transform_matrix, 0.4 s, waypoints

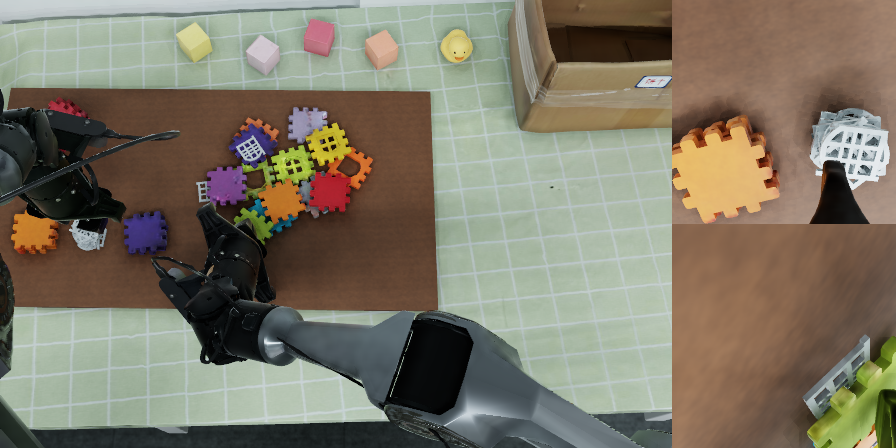R 334 138 32, 72 -1 -69, 61 49 63, 0. L 340 335 70, -1 0 -100, -29 -96 0, 39. Camera -3 24 971, 34 -1 -94, -2 -100 0
right matrix: -0.330 0.607 0.723 0.334 0.872 0.490 -0.013 0.138 -0.362 0.626 -0.691 0.032; gripper: 0.000
left matrix: 0.957 -0.290 -0.008 0.340 -0.291 -0.957 -0.003 0.335 -0.007 0.005 -1.000 0.070; gripper: 0.039

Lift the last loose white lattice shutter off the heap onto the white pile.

right matrix: -0.335 0.625 0.705 0.332 0.868 0.496 -0.028 0.135 -0.367 0.602 -0.709 0.025
left matrix: 0.998 -0.043 0.054 0.373 -0.043 -0.999 -0.003 0.273 0.054 0.001 -0.999 0.086; gripper: 0.038
